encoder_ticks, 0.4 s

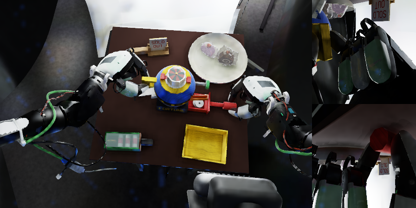R joints -52 -53 59 34 35 -59, 424 -194 19, -3 87 -48, -100 -1 4, 19, tips 46 94 67, 47 49 71, 21 76 6, 35 74 -10, 48 73 -25. L joints 40 -57 55 -40 -35 53, 447 71 96, -2 -94 -33, 100 -2 0, 13, tips 32 -89 70, 31 -50 73, 20 -73 13, 36 -71 1, 49 -73 -16. Camera 131 19 767, 35 3 -94, 7 -100 0
1453,1450,2722,2438,2443,1379,19,46,94,67,47,49,71,21,76,6,35,74,-10,48,73,-25,2498,1402,2675,1589,1649,2653,13,32,-89,70,31,-50,73,20,-73,13,36,-71,1,49,-73,-16

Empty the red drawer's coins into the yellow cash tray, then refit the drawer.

1423,1466,2741,2383,2455,1450,0,46,94,67,47,49,71,21,76,6,35,74,-10,48,73,-25,2498,1405,2672,1578,1642,2665,0,32,-89,70,31,-50,73,20,-73,13,36,-71,1,49,-73,-16
